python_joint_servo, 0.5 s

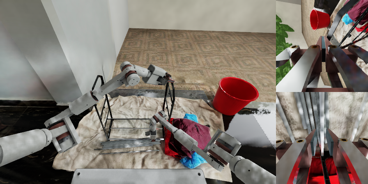R joints 140 -98 -144 -28 27 68 -55, 579 -112 54, 14 -9 -99, 99 1 14, 19. L joints -132 -101 148 -86 -26 58 83, 670 -182 560, 40 -73 -55, -26 49 -84, 0. Torso joints 84. Base. Camera 113 1 1029, 71 0 -71, 0 -100 0
right.servo_j([2.447, -1.715, -2.518, -0.496, 0.474, 1.189, -0.952])
right.gripper.move(0.019)
left.servo_j([-2.302, -1.756, 2.582, -1.494, -0.457, 1.012, 1.455])
left.gripper.move(0.000)
torso.move(0.084)
base.move(0.000, 0.000, 0.000)

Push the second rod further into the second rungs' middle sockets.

right.servo_j([2.394, -1.636, -2.521, -0.734, 0.424, 1.255, -0.867])
right.gripper.move(0.028)
left.servo_j([-2.317, -1.762, 2.587, -1.478, -0.470, 1.036, 1.457])
